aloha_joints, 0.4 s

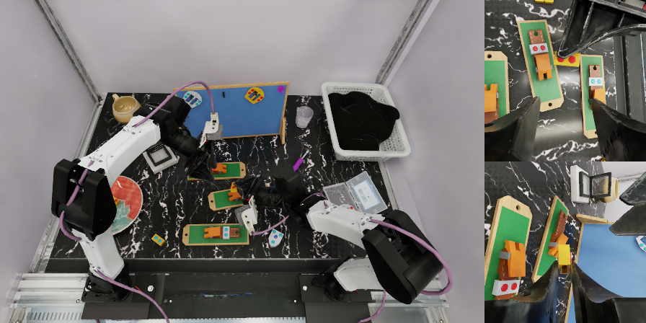R joints 36 80 31 20 -36 -87, 268 -26 126, 24 89 -39, 44 26 86, 12. L joints -22 107 92 -62 55 52, 294 49 179, -20 -81 -56, -95 2 31, 56. Camera -124 -21 889, 54 -2 -84, 0 -100 2
[-0.391, 1.865, 1.600, -1.084, 0.964, 0.913, 0.67, 0.622, 1.395, 0.533, 0.353, -0.620, -1.514, 0.14]

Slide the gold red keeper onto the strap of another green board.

[-0.402, 1.863, 1.584, -1.046, 1.009, 0.905, 0.67, 0.612, 1.380, 0.531, 0.442, -0.658, -1.569, 0.00]
